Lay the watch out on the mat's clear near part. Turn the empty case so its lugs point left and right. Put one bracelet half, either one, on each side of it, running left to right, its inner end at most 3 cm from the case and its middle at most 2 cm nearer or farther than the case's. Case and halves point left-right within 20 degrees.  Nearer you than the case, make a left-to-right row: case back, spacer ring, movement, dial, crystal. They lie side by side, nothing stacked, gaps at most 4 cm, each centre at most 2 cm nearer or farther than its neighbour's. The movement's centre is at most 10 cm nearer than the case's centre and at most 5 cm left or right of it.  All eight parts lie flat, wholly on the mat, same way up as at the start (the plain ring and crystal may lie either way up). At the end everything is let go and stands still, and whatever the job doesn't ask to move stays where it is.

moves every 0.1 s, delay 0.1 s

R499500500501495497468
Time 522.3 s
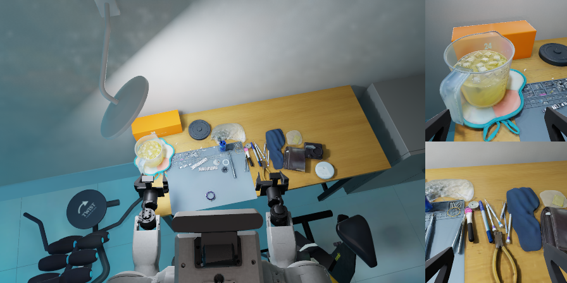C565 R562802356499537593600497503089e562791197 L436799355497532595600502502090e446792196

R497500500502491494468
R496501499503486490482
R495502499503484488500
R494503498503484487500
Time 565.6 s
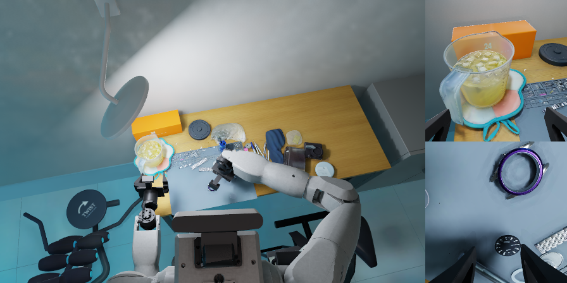C565 R513826360499600500417499556044e609756311 L436799355497532595600502502090e446792196

R501502512499499499500
R501501510e496493509
R500500509e497493509
R500497510
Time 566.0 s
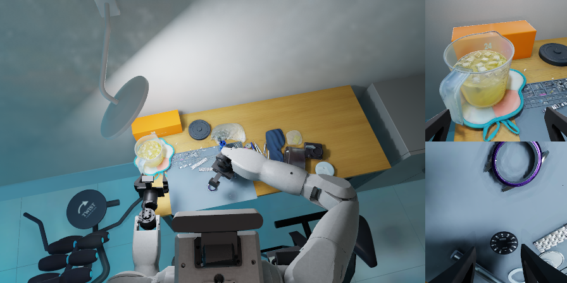C565 R514828363501600498417502555044e608755313 L436799355497532595600502502090e446792196

R500500507
R499505502
R499506500500499499500
R499503500
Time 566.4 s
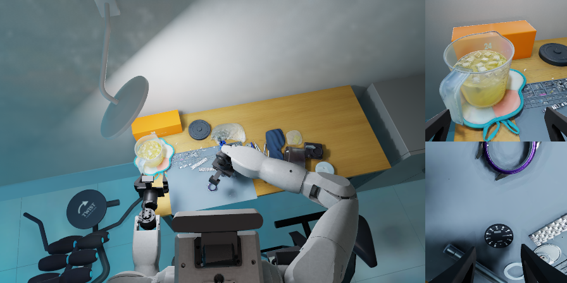C565 R514828365500600499417501556044e607755314 L436799355497532595600502502090e446792196

hold
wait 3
R501502498
R501503496
R501506496
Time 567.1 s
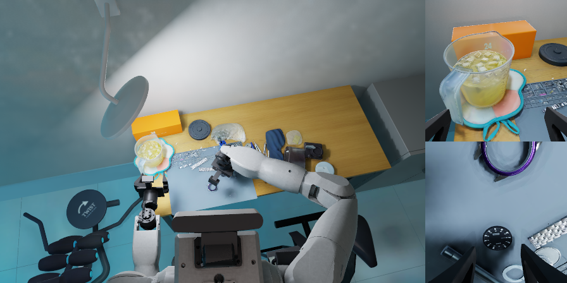C565 R514829365501600499417501555044e607755314 L436799355497532595600502502090e446792196

R501508497
R500509498
R501509499
R500506499
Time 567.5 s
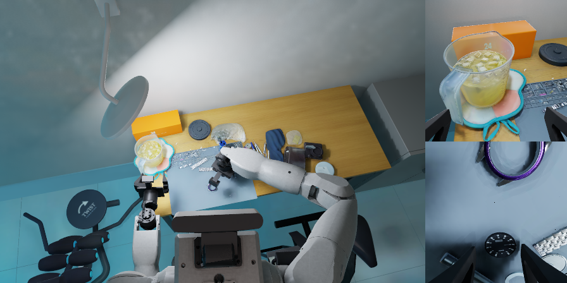C565 R514831364501600499417502555044e606756313 L436799355497532595600502502090e446792196

R499503499
hold
hold
hold
hold
R500501499
R501503499
R500502499
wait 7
R500500500499500500495
R500499500499500500495
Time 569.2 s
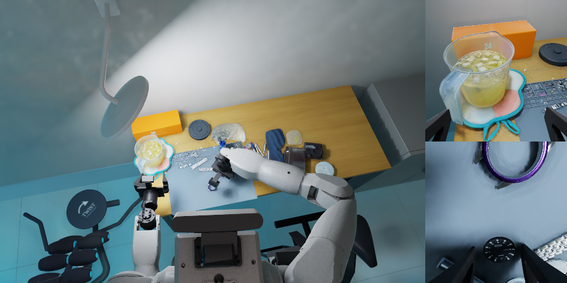C565 R514833364501600499417502555043e606756313 L436799355497532595600502502090e446792196

R500499500500500500495
R501499500500501500495
R501499499500501500495
R501499500500500500495
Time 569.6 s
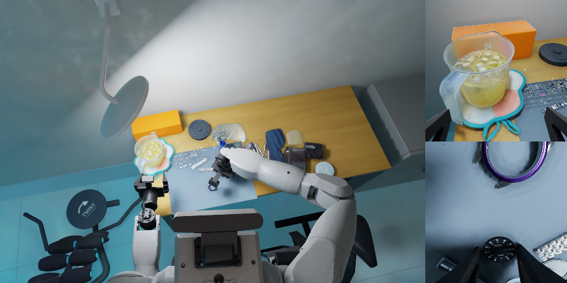C565 R514833364501600499417502555036e606756313 L436799355497532595600502502090e446792196

R500499500500500500495
R500499500500500500495
R500499500500500500495
R500499500500500500495
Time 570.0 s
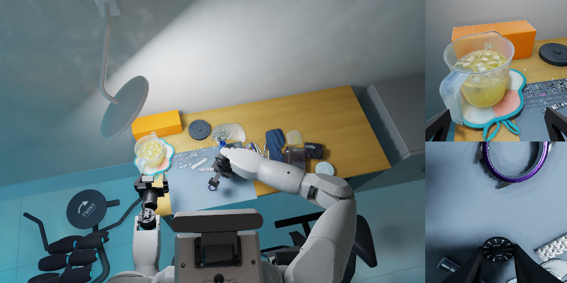C565 R514833364501600498417502555031e606756313 L436799355497532595600502502090e446792196

R503490504500500500495
R506481508500500500508
R503479495500503500500
R501480483501505500500
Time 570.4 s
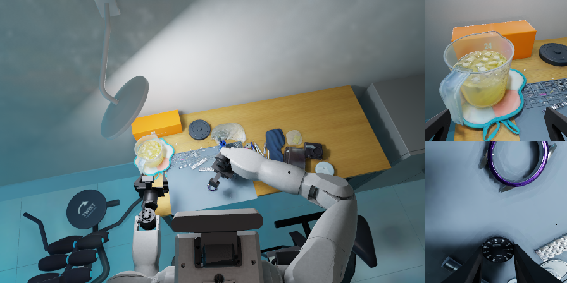C565 R514829364501600498417502556031e607756313 L436799355497532595600502502090e446792196

R497489469500505500500
R497497463500505499500
R500502468499504499500
R499501469499503500500
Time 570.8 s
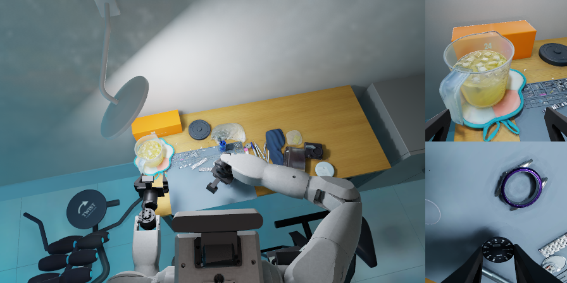C565 R512826353500600499421501561031e611755310 L436799355497532595600502502090e446792196

R499499471500505499500
R499498473500504499500
R498500477499504500500e505498497
R500502482499504500500e504497499
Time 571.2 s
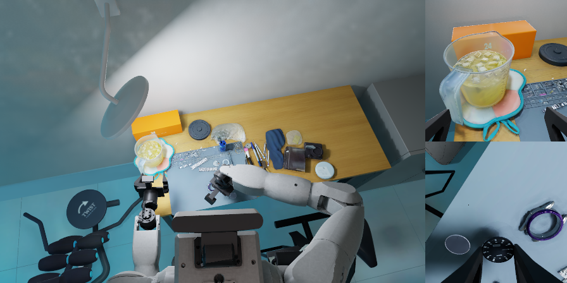C565 R511826340500600498425501566031e613757307 L436799355497532595600502502090e446792196

R501501486500504499500
R501503495501504499500
R500506500500504500500
R501507502500504500500
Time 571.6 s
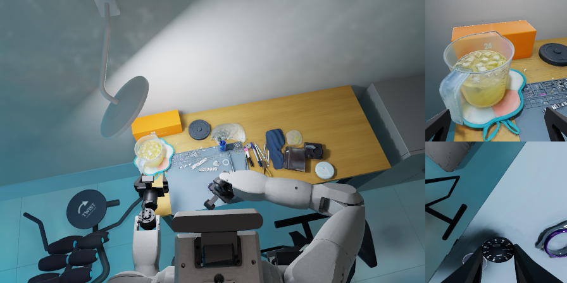C565 R512828336501600498428502569031e614757306 L436799355497532595600502502090e446792196

R502508500
R501506500
R500503501
R500503502
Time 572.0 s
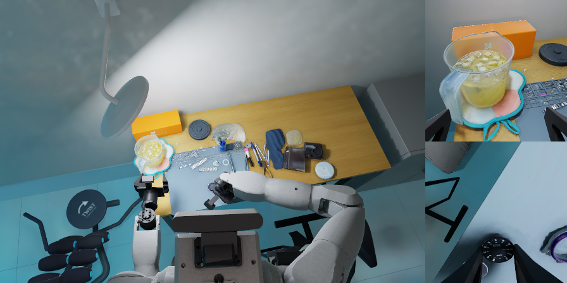C565 R512831336501600498430502572031e614758305 L436799355497532595600502502090e446792196

R499504502
R500503502
hold
hold
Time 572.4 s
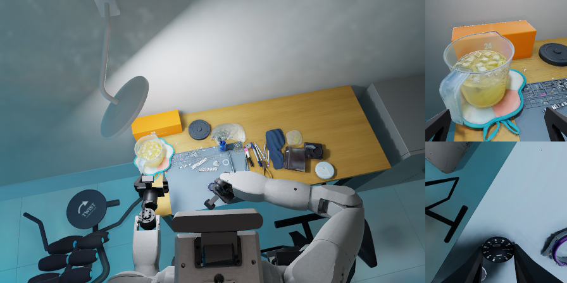C565 R512832337501600498431502572031e614759305 L436799355497532595600502502090e446792196

hold
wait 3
R500499500500500500514
R499499500500500500511
R501490503500500500505
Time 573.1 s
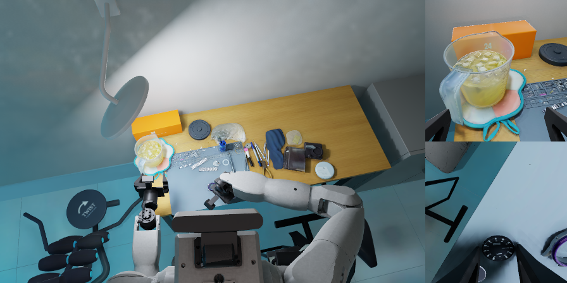C565 R512832337501600498431502572039e613759305 L436799355497532595600502502090e446792196

R504482506
R505481518500502500500
R505482532501505500500
R507491539501505500500
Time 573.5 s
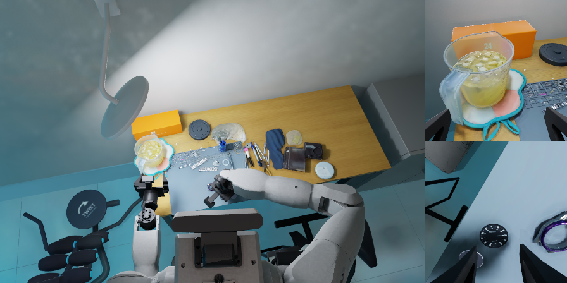C565 R513826342501600498432502574042e613757307 L436799355497532595600502502090e446792196

R506497537500504500500
R503500529499504500500
R502500529500503500500
R502500533500503500500e491493513
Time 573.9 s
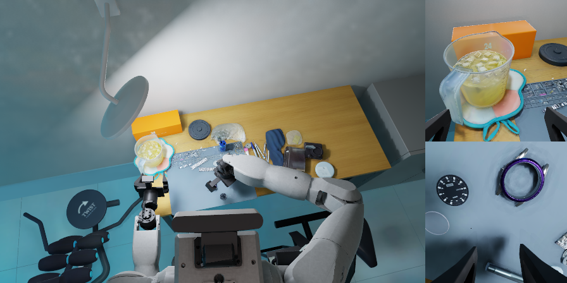C565 R515826356501600498436502577042e611755311 L436799355497532595600502502090e446792196

R502499530500503500500e491493513
R503496534501504500500
R502497530500503500500
R501499526500503500500
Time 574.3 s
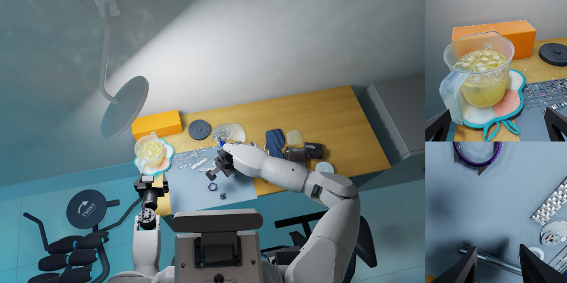C565 R516826367501600498439502580042e608753314 L436799355497532595600502502090e446792196

R500499519
R500501514500502500500
R500501513500502501500
R500501512500502501500
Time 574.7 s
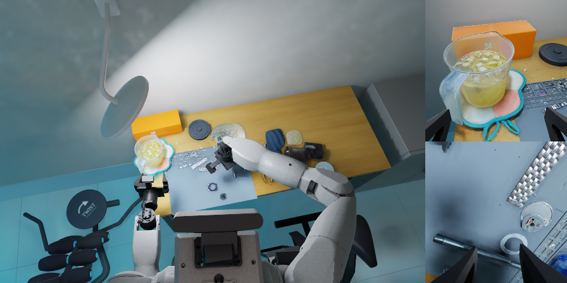C565 R516827374502600498442503581042e605753316 L436799355497532595600502502090e446792196

R501501509
R500501508500502500500
R499500506
R499502504500503500500
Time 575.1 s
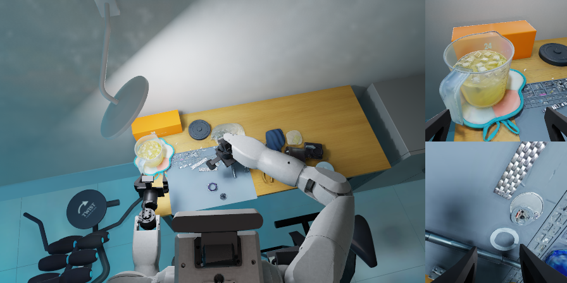C565 R517828378502600498443503582042e603754317 L436799355497532595600502502090e446792196

R499504502500505501500
R499504501500504501500
Re500497502
R500502498
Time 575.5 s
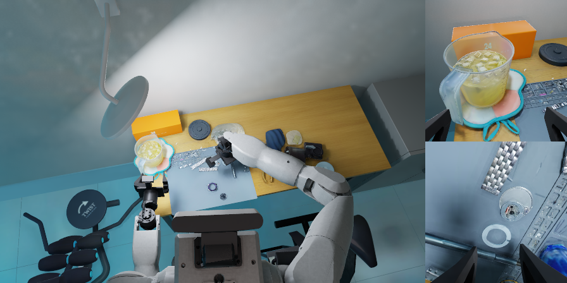C565 R516828379500600498447501585042e603754317 L436799355497532595600502502090e446792196

hold
hold
R500498502
hold
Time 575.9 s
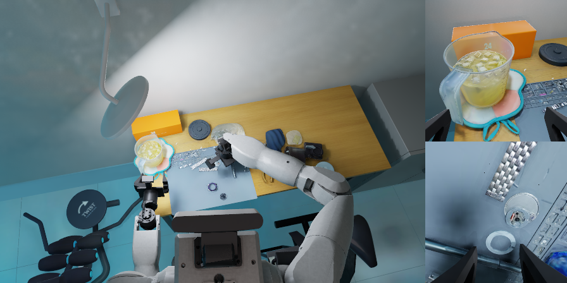C565 R516829378501600498447502585042e603754318 L436799355497532595600502502090e446792196

hold
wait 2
R500504499
R500508498
R500510497
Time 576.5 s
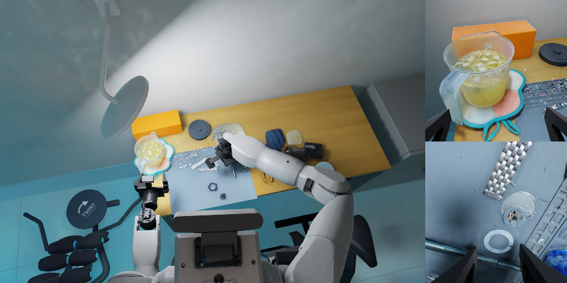C565 R516829379500600498447502585042e603753318 L436799355497532595600502502090e446792196

R500508498
R499509497
R499509497
R499509498
